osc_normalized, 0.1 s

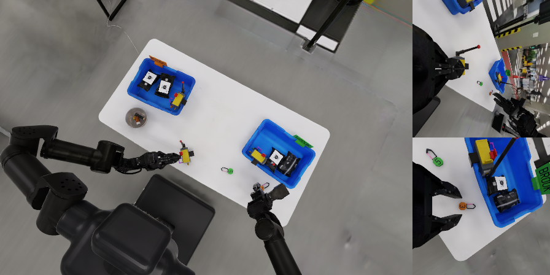R 366 -360 54, 31 -15 -94, -44 -90 0, 50. L 287 85 120, 57 -61 -54, -73 -69 1, 0. Camera 292 -82 1152, 15 9 -98, 52 -85 0

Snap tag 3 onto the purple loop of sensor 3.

[0.001, -0.003, -0.002, 0.000, 0.000, 0.000, 0.00, 0.000, 0.000, 0.000, 0.000, 0.000, 0.000, 1.00]
